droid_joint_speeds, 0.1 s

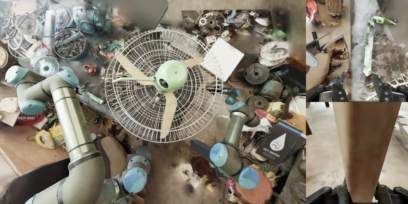R joints 48 29 32 -130 -41 -293, 657 -446 -577, 33 72 -61, 89 -45 -5, 42. L joints 118 -67 82 -89 -99 151, 455 652 183, -16 -27 -95, 86 -51 0, 52. Camera 340 212 1006, 10 -1 -99, -2 -100 1

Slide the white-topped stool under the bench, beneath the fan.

[0.00, -0.03, 0.08, -0.05, 0.00, 0.01, 0.98, 0.02, -0.07, -0.03, 0.11, 0.01, 0.02, 0.41]
